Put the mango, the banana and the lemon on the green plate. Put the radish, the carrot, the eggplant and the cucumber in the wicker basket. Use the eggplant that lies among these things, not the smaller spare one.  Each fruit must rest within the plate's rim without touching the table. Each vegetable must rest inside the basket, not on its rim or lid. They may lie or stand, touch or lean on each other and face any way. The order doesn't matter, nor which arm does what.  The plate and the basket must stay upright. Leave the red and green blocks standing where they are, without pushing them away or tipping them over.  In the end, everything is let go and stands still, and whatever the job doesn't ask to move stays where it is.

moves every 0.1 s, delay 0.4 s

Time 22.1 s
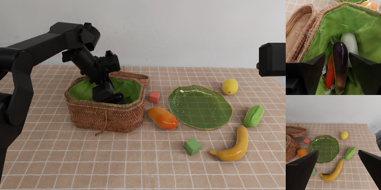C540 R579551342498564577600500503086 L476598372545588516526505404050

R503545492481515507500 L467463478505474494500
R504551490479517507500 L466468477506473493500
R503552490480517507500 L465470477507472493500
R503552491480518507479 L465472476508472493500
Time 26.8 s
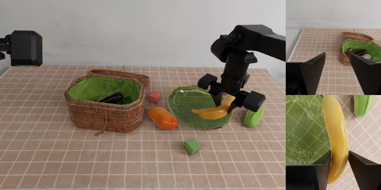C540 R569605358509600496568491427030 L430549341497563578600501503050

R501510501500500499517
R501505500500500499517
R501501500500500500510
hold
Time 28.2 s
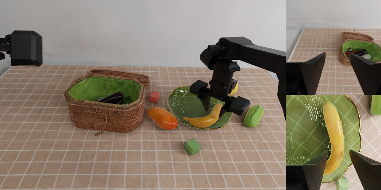C540 R566612362510599496569490428047 L430549341497563578600501503050

R469487495512459499500
R469496494514460498514
R468501494515460498514
R467505493515461498523
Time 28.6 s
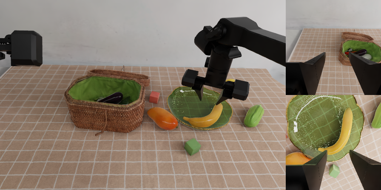C540 R556598360509599510592495462047 L430549341497563578600501503050

R467506493516461498515
R467509492517461498515
R467511493517461498505
R469513496516464497500
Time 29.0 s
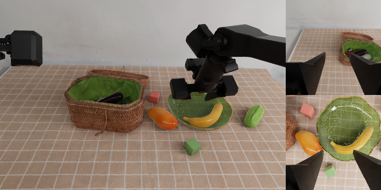C540 R543596358499595532599496516066 L430549341497563578600501503050

R472513498516466497500
R480512499512475498500
R487509500508482499500
R494505500504492499500
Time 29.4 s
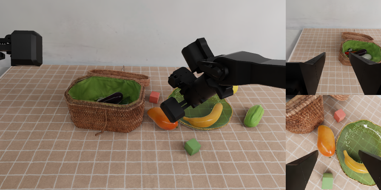C540 R531600354479586547577485563086 L430549341497563578600501503050

R498503500
hold
hold
hold
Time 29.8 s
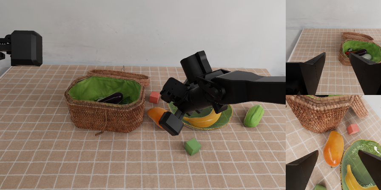C540 R524604354464579550553473580085 L430549341497563578600501503050

hold
R496511506
R493522512
R490531515500501500500
R488534516
R490527512
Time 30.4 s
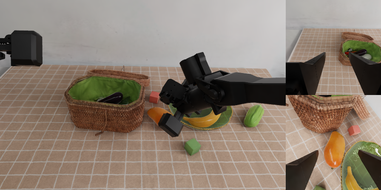C540 R523605354464579550552473581085 L430549341497563578600501503050

R493518509
R497508505500500500465
R499503501500500500465
R499499500500500500480
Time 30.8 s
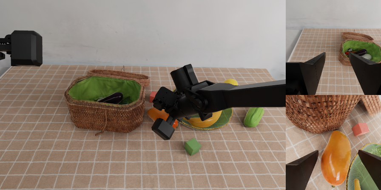C540 R519616359464579550553473581085 L430549341497563578600501503050

R500500500500500500490
R500499501500500500490
R500500500500500500490
hold
